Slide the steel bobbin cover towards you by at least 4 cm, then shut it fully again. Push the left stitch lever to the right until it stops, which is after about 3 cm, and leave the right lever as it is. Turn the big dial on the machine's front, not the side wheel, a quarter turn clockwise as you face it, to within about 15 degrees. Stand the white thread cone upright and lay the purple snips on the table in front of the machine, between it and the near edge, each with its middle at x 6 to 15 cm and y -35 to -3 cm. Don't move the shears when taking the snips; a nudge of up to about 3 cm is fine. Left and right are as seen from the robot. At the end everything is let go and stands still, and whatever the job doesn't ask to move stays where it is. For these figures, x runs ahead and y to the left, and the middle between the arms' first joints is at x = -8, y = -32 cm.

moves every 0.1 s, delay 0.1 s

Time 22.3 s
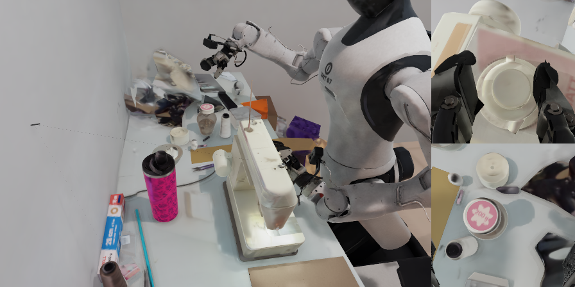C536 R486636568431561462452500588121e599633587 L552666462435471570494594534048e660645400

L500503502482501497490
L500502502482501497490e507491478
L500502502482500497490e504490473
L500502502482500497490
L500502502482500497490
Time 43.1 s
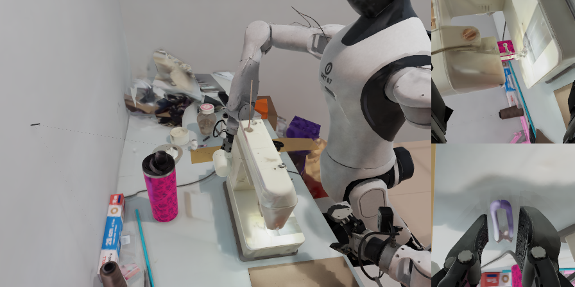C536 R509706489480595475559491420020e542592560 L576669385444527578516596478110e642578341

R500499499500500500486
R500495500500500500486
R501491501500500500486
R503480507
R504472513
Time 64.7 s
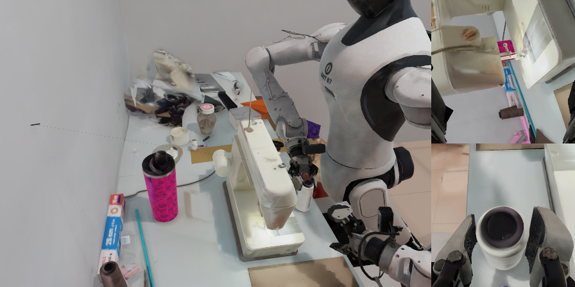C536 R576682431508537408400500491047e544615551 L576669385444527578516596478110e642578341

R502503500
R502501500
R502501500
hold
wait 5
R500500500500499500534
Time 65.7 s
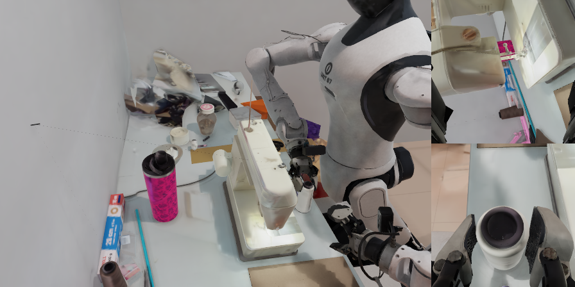C536 R577683431509538408400500491047e544615550 L576669385444527578516596478110e642578341

R500500500500499500534
R499500500500500500528
R499500500500500500510
hold
hold
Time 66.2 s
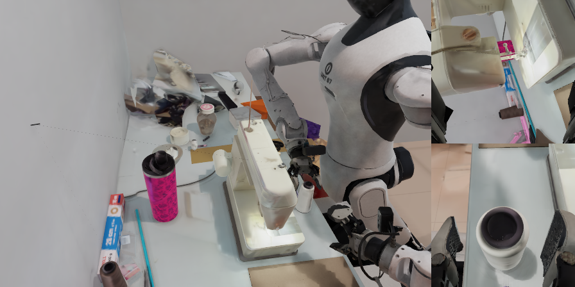C536 R577683431510538408401500490079e544615551 L576669385444527578516596478110e642578341

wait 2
R499494508
R498489517
R497485527
R497484532
R497485531
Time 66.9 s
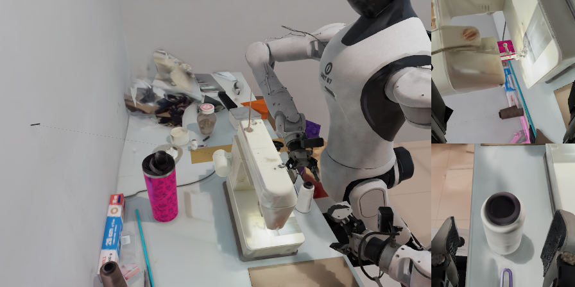C536 R576678440510538408401500489079e546610559 L576669385444527578516596478110e642578341

R496488529e514487534
R497491526e516491531
R496495522
R498496517
R498496514
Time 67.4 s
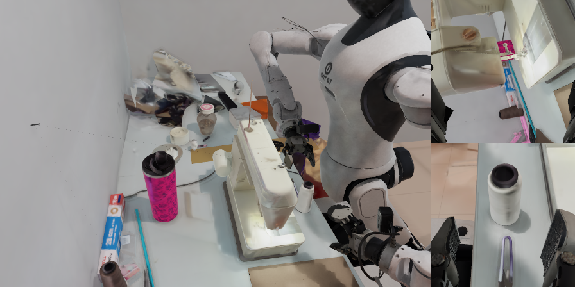C536 R575674451510538408401500489079e550604571 L576669385444527578516596478110e642578341

R499496509
R499497508
R499497507
R499498508
R499498507
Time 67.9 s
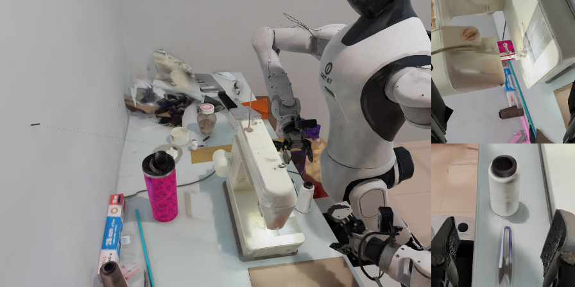C536 R574672456510538408401500489079e553601576 L576669385444527578516596478110e642578341

R500498507
R500498506
R500498504
R500499502
hold
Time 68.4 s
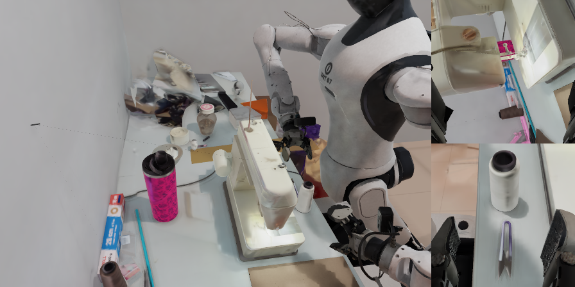C536 R574672458510538408401500490079e555600579 L576669385444527578516596478110e642578341

hold
hold
hold
hold
hold
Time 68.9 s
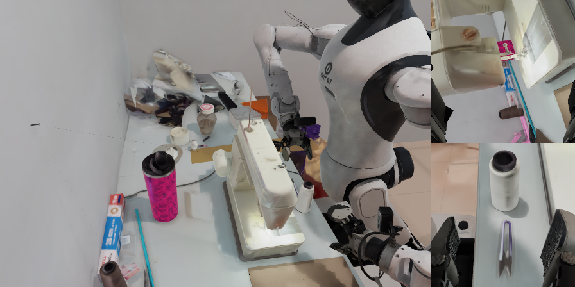C536 R574672459510538408401500490079e555600579 L576669385444527578516596478110e642578341

hold
hold
hold
hold
hold
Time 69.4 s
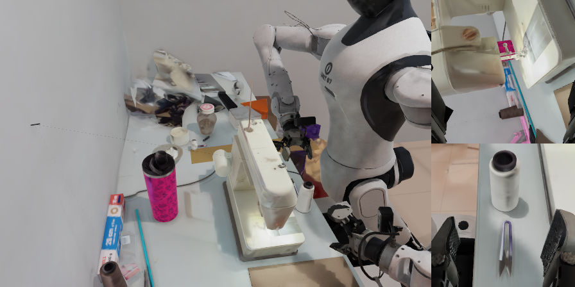C536 R574672459510538408401500490079e555600579 L576669385444527578516596478110e642578341

hold
hold
hold
hold
hold
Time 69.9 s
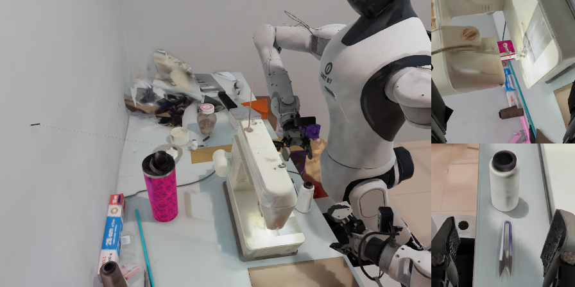C536 R574672459510538408401500490079e555600579 L576669385444527578516596478110e642578341

done
